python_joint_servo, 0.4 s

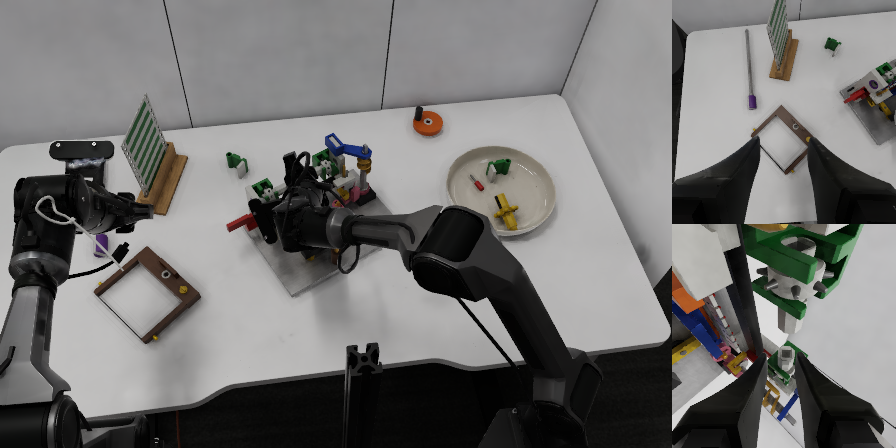R joints 56 129 -94 -71 53 -8, 437 12 119, 81 -14 -57, 58 32 75, 24. L joints -1 65 -61 0 58 4, 289 301 264, 52 -1 -86, -7 -100 -2, 41. Camera -291 43 1039, 57 -6 -82, -10 -99 0
right.servo_j([0.978, 2.254, -1.637, -1.232, 0.931, -0.142])
right.gripper.move(0.024)
left.servo_j([-0.017, 1.142, -1.061, -0.007, 1.006, 0.063])
left.gripper.move(0.041)

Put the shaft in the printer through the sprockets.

right.servo_j([0.936, 2.105, -1.558, -1.129, 0.961, -0.125])
left.servo_j([0.049, 1.419, -1.190, -0.001, 1.014, 0.085])
left.gripper.move(0.042)
